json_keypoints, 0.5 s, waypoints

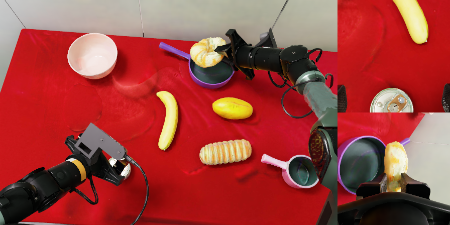R 541 -133 133, 45 65 -61, 35 50 79, 22. L 233 138 150, 47 -37 -80, -55 -83 6, 83. Camera 73 -12 863, 35 2 -93, 7 -100 0
{"right": {"points": [486.6, -210.4, 206.8, 533.7, -143.3, 116.7, 548.5, -122.3, 149.8]}, "left": {"points": [175.5, 182.5, 245.4, 204.1, 94.9, 153.0, 260.9, 180.1, 146.8]}}

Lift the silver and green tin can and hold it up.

{"right": {"points": [488.2, -212.2, 205.2, 536.5, -144.3, 116.9, 549.9, -125.7, 146.3]}, "left": {"points": [159.2, 208.0, 210.8, 175.0, 120.9, 114.7, 257.4, 181.5, 128.9]}}
